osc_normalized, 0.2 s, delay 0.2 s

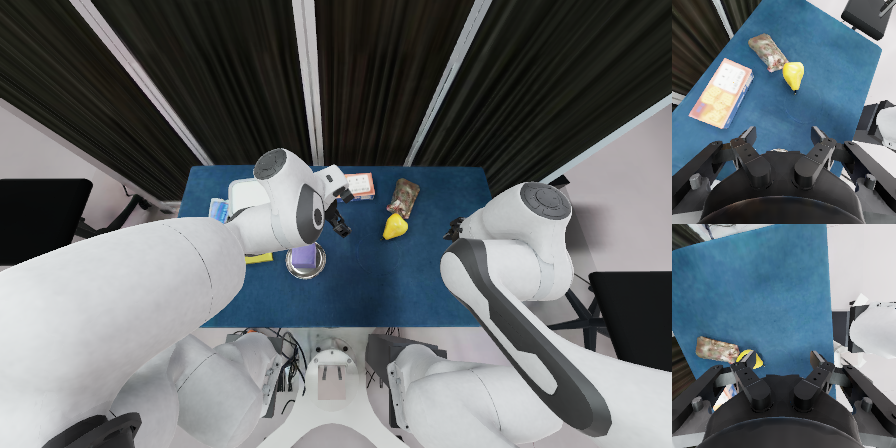R 306 -276 221, 1 1 -100, -99 11 -1, 85. L 395 14 198, 8 -40 -91, -84 -52 15, 85. Camera 118 15 875, 36 1 -93, 7 -100 1

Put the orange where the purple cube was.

[-0.009, -0.199, 0.019, -0.002, 0.011, -0.025, -1.00, 0.039, -0.191, -0.044, 0.101, 0.054, 0.070, -1.00]
